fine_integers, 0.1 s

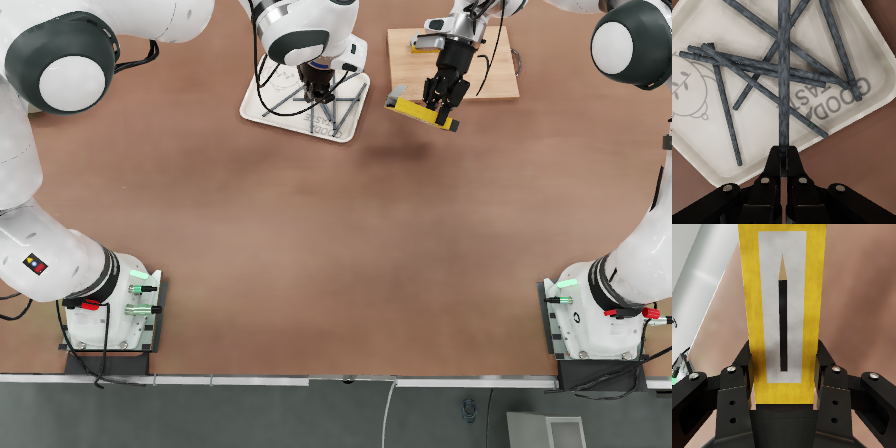R 385 -187 112, -82 29 -49, 57 44 -70, 45. L 442 103 116, 10 20 -98, -79 -58 -19, 7. Camera -222 21 1028, 35 2 -94, 2 -100 -1
38451,-18696,11231,-12364,-16974,3570,4516,44169,10318,11595,-26084,13149,48,653

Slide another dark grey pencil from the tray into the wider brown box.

38449,-18705,11242,-12370,-16983,3571,542,43334,10266,15037,-23502,14019,-952,0
